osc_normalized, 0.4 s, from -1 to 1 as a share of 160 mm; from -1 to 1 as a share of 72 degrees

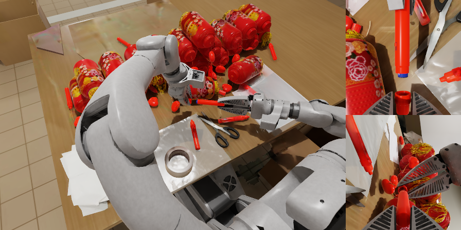R 377 -166 103, 77 61 -18, 22 1 97, 20. L 477 -77 85, 3 -36 -93, -65 70 -29, 23. Camera 55 287 749, 48 -33 -81, -56 -83 0

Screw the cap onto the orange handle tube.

[0.027, 0.018, -0.012, -0.004, 0.015, -0.006, 1.00, 0.000, 0.000, 0.000, 0.000, 0.000, 0.000, 1.00]
